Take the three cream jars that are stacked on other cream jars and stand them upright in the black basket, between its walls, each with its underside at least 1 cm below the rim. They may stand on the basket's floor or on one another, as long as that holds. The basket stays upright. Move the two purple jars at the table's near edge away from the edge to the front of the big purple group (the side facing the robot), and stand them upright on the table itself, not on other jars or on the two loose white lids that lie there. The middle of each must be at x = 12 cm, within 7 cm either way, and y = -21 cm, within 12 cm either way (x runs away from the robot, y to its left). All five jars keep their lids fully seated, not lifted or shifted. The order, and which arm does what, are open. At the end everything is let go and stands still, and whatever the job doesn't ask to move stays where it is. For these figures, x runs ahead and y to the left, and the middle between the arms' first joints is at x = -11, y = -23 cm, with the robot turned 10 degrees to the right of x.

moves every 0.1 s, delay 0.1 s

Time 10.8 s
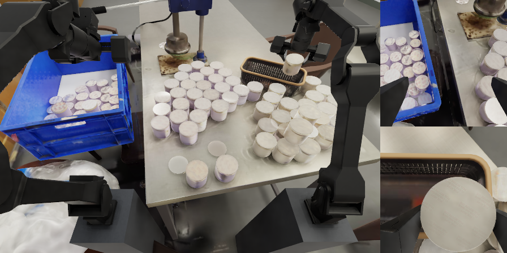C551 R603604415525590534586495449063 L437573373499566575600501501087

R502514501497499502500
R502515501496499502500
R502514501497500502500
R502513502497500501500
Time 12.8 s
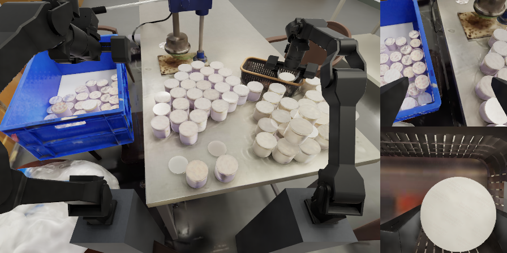C551 R604627416519596522587494451063 L437573373499566575600501501087

R500502500499500501513
R500500500500500500507
R500502499
hold
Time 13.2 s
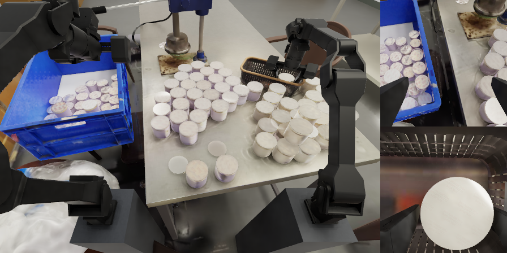C551 R604627416518596522587495451075 L437573373499566575600501501087

hold
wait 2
R500497500
R499494500
R500489500502500499500
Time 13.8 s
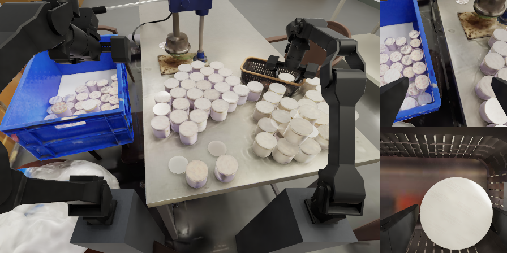C551 R604626416518596522587495451075 L437573373499566575600501501087

R500489500
R500488500502500499511
R500488500502500499512
R500487499502501499505
